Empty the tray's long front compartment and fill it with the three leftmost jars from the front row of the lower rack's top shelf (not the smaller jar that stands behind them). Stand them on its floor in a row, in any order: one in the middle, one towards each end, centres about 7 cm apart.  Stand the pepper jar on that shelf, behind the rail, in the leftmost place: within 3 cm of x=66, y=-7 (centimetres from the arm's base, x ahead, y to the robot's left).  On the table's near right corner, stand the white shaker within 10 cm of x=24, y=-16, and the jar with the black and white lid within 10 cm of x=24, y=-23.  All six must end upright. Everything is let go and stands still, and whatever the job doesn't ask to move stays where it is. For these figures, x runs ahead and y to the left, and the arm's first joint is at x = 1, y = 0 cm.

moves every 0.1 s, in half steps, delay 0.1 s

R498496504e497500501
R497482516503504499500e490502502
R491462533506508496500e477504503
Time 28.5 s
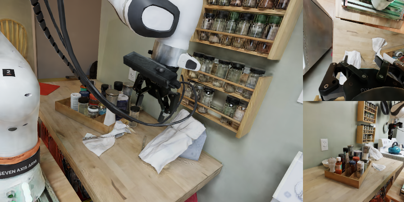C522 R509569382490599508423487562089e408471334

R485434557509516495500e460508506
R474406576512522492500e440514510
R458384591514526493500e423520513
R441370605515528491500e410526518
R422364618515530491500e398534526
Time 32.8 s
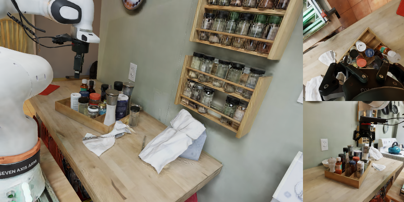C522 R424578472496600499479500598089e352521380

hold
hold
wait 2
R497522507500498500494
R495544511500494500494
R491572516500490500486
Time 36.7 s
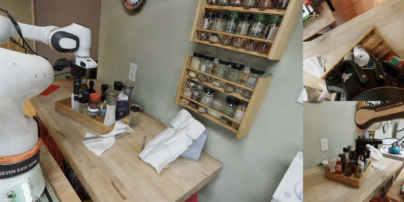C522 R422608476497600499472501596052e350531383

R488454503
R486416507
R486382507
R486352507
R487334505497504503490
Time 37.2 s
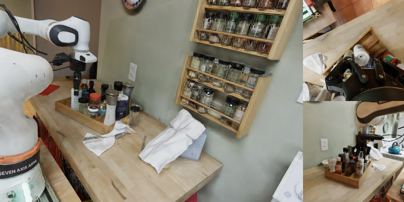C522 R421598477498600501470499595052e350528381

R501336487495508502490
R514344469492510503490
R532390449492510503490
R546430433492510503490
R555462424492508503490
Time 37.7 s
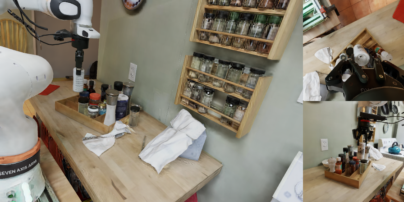C522 R425573475498600502471497596052e353519380

R542482433492506503490
R543488430493504501490
R546488424493502501490
R554486417494502499490
R541484431
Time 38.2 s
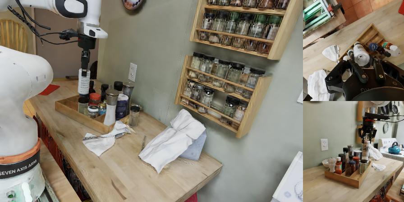C522 R434571466497600501474498597052e354516379

R543486430
R548486425
R555488418496502498490
R544488432
R547488431
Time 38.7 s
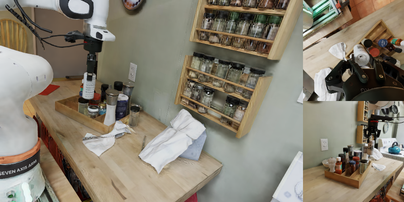C522 R444571453495600500475498597052e354515378

R551490427496502498490
R559490419495504496490
R550490435
R551490431
R553490427
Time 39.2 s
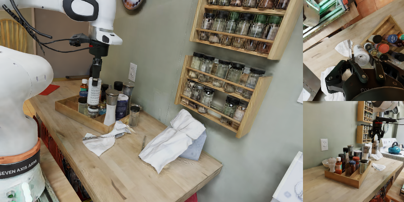C522 R453572442496600501477498597052e354514379

R560490417496502498490
R547490431
R548492429
R549492426496504498490
R555494418
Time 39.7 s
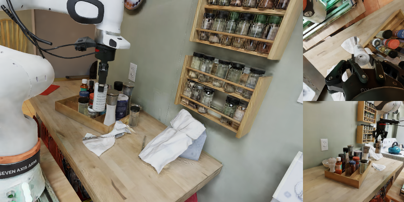C522 R462572430496600501478498597052e356513381

R542492433
R543494430
R545496426496502500490
R550496415
R540494432
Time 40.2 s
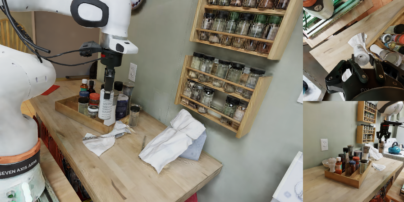C522 R470574419497600501479499598052e357512384

R539496430497504503490
R542496427
R547498416
R538496432
R537498429498504504490
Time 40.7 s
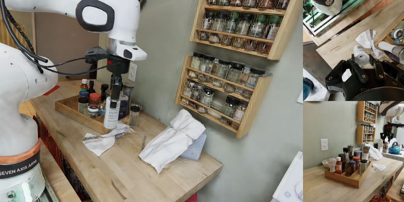C522 R479575405498600500481500598052e362508389

R540498426
R545500417
R535498433e541476536
R536500431498502504490e547472537
R540502426
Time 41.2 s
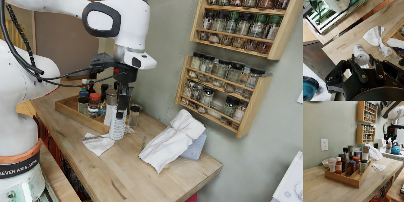C522 R486577394498600500482499598052e368504394

R547504416497504503490
R535502433
R529520441
R526538448
R526554448
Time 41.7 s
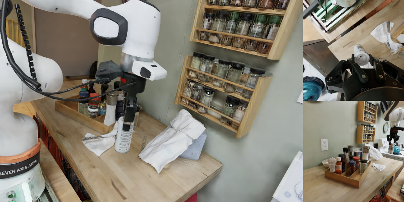C522 R494581381498600500485499599052e378498400

R517574462
R509584480e555472514
R502586495e549478514
R501562498
R500550500
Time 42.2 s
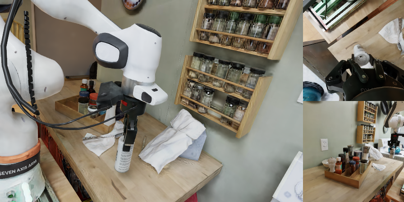C522 R496596376496600499484500599052e387492401

R500542500
R499540502
R500528500
R502522501e516502514
R502518501e513506515
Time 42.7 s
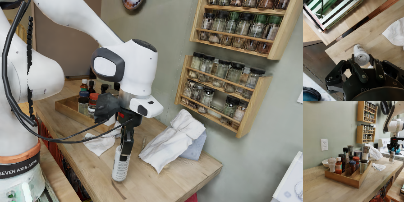C522 R495604376496600499484500599052e391489401

R504512500
R503510499
R502510501
R501510503
R499512502
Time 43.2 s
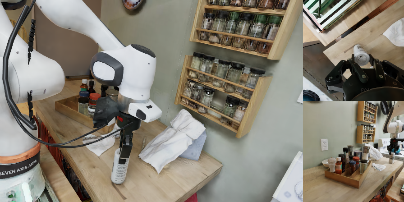C522 R495607377496600499484500599052e393489402

R497512501e502510514
R499512502e500512515
R500506500
R503500497
hold
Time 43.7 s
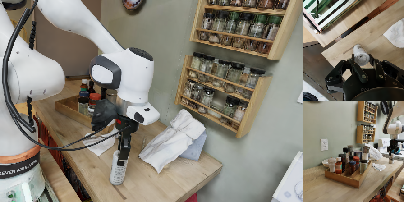C522 R494610377496600500484500599052e393489403

hold
hold
hold
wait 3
R501500498500502500516
R501500498500502500516
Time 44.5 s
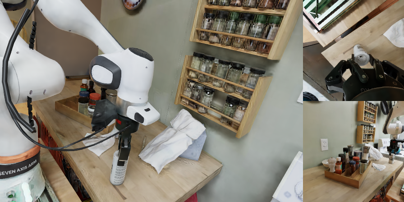C522 R494610377496600500484500599052e393490403

R501500498500500500516
R501498498498500499510
R503496497
R503496497
R503496497
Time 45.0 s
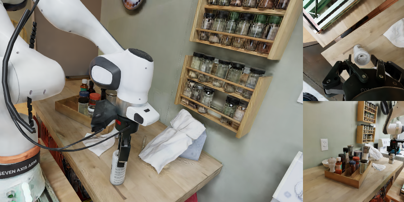C522 R494610377496600500485500599068e393490404

R503496497
R503496497
R503496497
R503496497
R503496499
R500470500
R499446502
R506402505502490501500
R515368511503482499500
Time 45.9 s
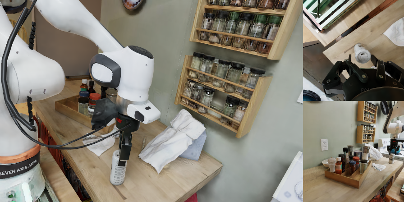C522 R495607376497600499485500599068e391492404

R507350534503472497500
R492348551504464495500e416552481
R467384566502466496500e407558473
R450418572500468496500
R439446571497472497500
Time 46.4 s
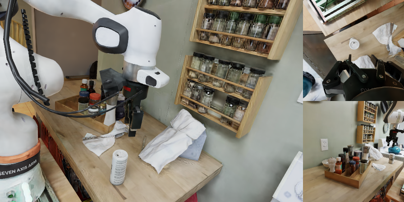C522 R496583385500600504468497595068e379499402

R446466550496480498500
R446474550499484497500
R443478553501486498500
R438482564503486499500
R446484556504490500500e447542456
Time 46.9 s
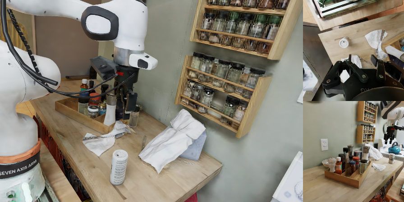C522 R488578397503600503453499588068e366508396

R444486560504492500500e450544455
R442486564503490499500
R437486570503488499500
R447488559501492498500
R445486563501492498500
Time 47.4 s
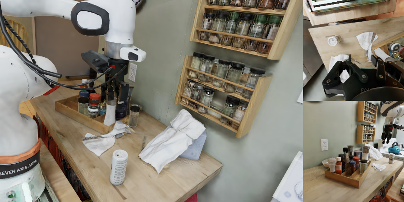C522 R479576409504600506443498582068e358514388

R443486566501490498500
R437486575501488498500
R448486562501492498500
R445486563501492498500
R441486566503490499500
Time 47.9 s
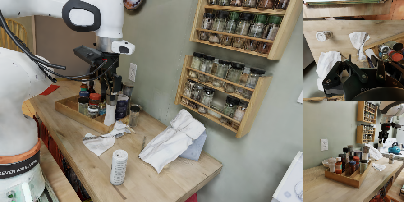C522 R470575421506600507435498576068e353519380

R435486574503488499500
R444488560500492500500
R441488561500492500500
R440490565500492500500
R434490573502490501500
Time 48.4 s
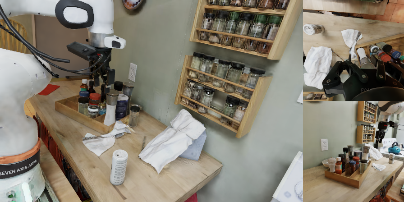C522 R461574433507599509427499568068e350522374

R442490559502492501500e497492468
R440490558500492500500e496490465
R436490563503490499500
R432490572503488499500
R444490560503492499500
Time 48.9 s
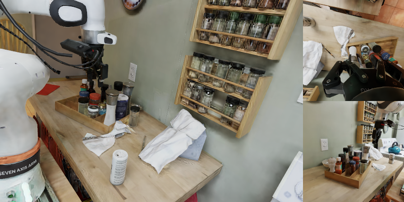C522 R451573445507599511420499560068e349523370

R445490563503492499500
R443492566503490497500
R435492574503488497500
R443492562503492499500
R448508555503494499500
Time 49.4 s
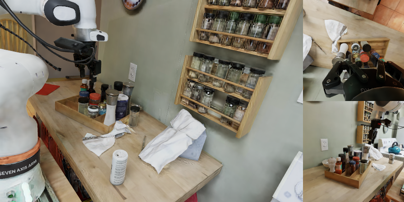C522 R441574456508599513414501551068e348524367

R456522548504494500500
R462530544504496500500
R465530537504498500500
R471516529
R480512519
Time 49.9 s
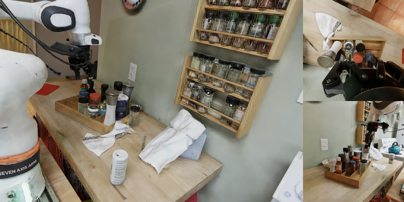C522 R434580464509599514411501546068e347526367

R484510515e505482489
R489510510e505482489
R490510508
R489510506503504503500
R489510506503504503500
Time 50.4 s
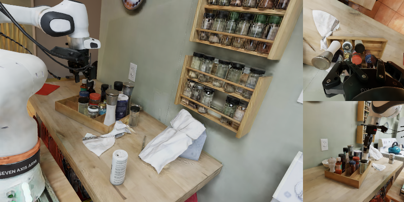C522 R433585465510599514411502545068e347527367

R489510504503504503500
R489506504505504504500
R489500504505504504500
R489494504505504504500
R487490505503504503500
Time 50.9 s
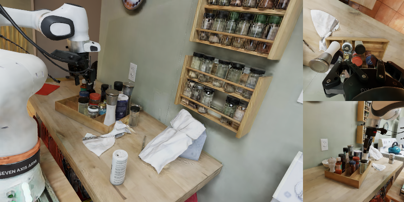C522 R433587465510599514411502545068e347527367

R487490505503504503500
R487490505503504503500
R487490505503504503500
R487490505503504503500
R487490505503504503500
R488490503
R490492502
R494492499
R499492497
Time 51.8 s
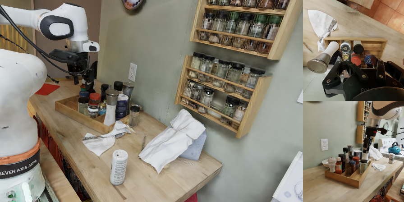C522 R432587466509599515411501546068e347526366

R501492498
R502492496
R502492496
R502492496
R502492496
R502492496
R502492496
R502496496
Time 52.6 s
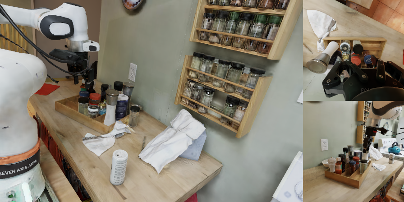C522 R432587466508599515412500547068e347525365

R502498496
hold
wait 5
R501524503
R501546507
R504570511
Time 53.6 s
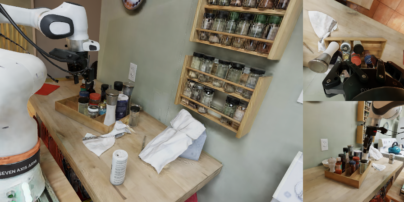C522 R432586466508599515412500547068e348524365

R506578516
R509564515
R512556517
R512548517
R512544517
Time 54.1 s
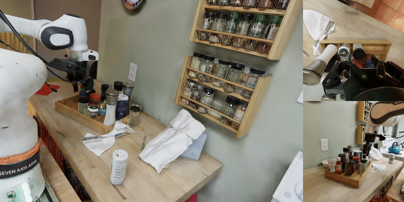C522 R432598466508599513412501547068e347526367

R512540517
R510534516
R510530516504496500500
R510528516504494500500
R510528516504494500500
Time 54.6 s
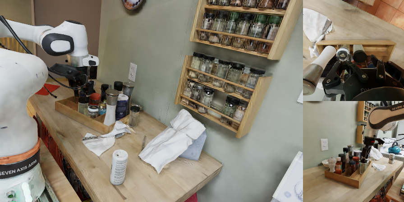C522 R432603467508599513413501549068e347527369

R511528514504494500500
R511524514504494500500
R512518512503494499500
R512514512
R509510513503496499500
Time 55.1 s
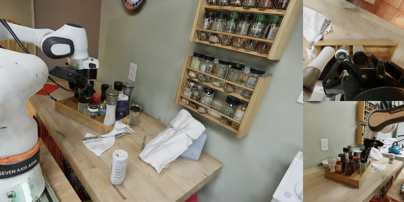C522 R432606467508599513413501548068e347528370

R509510513503494499500
R509510513503494499500
R509510513503494499500
R509510513503494499500
R509510513503494499500
R509510513
R507506510
R504502506
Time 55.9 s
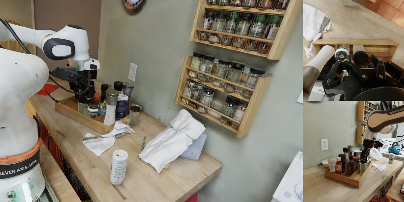C522 R433607468508599514412500547068e347528371

R501500503
hold
hold
R499500502503500499460
R499500502503500499460
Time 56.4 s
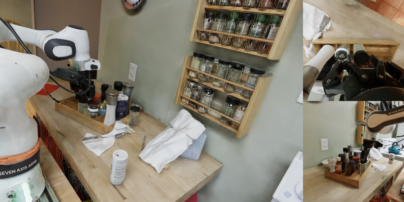C522 R433607469508599514411500546066e347528372

R502500501501500498460
R503500499501500498460
R501500498501500498460
R501500498501500498460
R501500498501500498460
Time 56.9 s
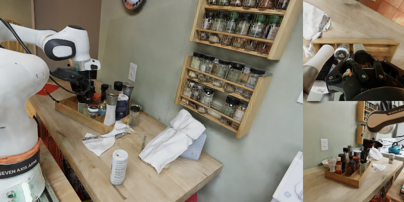C522 R433607469507599515411500546050e347529372

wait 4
R495492502
R488486508
R477484516
R468484523
R473486521
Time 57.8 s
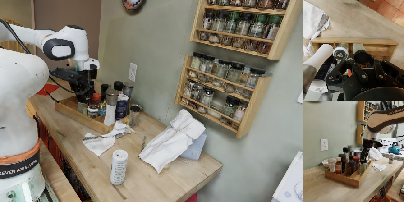C522 R432607470508598516411500545050e347529371

R474486519
R477488516498506499490
R478490514498506499490
R479492512497506501490
R482496510497506501490
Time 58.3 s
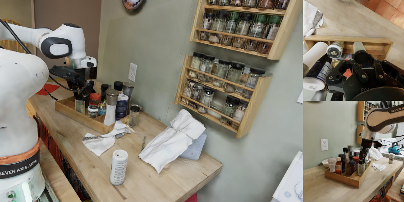C522 R427606474508598517410500544050e347529370

R483500508497506501490
R489502506498506499490
R491506505498506499490
R494502504498508499490
R496500505498508499490
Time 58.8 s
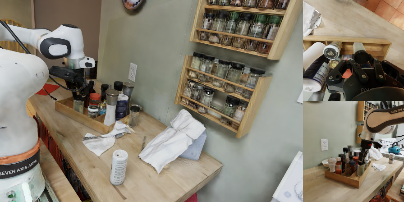C522 R426607474508598516410500544050e347530370

R496500505498506499490
R496500505498506499490
R495500502497506501490
R495500502497506501490
R495500502499506502490
R495500502497506501490
R495500502497506501490
R495500502499506502490
R495500502497506501490
R495500502499506502490
R495500502497506501490
R495500502497506501490
R495500502497506501490
R495500502497506501490
R495500502497506501490
R497500503
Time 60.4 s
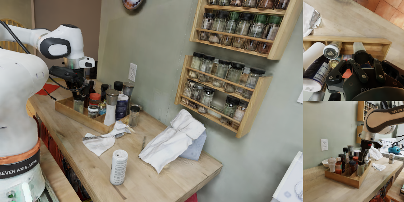C522 R426607475508598516410500544050e347530370

hold
R498500499498502499518
R501500498498502499518
R501500498498502499518
R501498498498502499511
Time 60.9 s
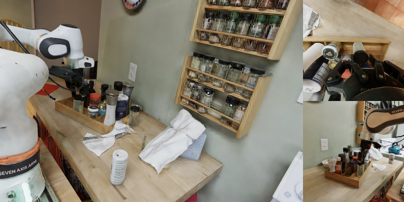C522 R425608475508598516411500546061e347530370

R503498497
R503496497
R504498495
R504498495
R504498495
R504496495
R504496495
R504496495
R503476493
R501454489
R507436481500502500500
